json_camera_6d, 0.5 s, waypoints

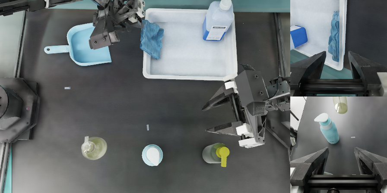R 143 50 580, -76 32 56, -10 -92 39, 45. L -31 -204 763, 54 23 81, -84 12 52, 39. Camera 803, -1 -26 -97
{"right": {"position": [0.143, 0.050, 0.580], "rotation": [-0.639, -0.239, -0.731, -0.100, -0.917, 0.387], "gripper": 0.045}, "left": {"position": [-0.031, -0.204, 0.763], "rotation": [-0.021, 0.966, -0.257, -0.844, 0.120, 0.522], "gripper": 0.039}}

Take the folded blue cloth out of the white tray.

{"right": {"position": [0.105, 0.002, 0.556], "rotation": [-0.713, -0.205, -0.670, 0.014, -0.960, 0.280], "gripper": 0.038}, "left": {"position": [-0.032, -0.200, 0.769], "rotation": [-0.025, 0.965, -0.262, -0.851, 0.117, 0.512], "gripper": 0.038}}
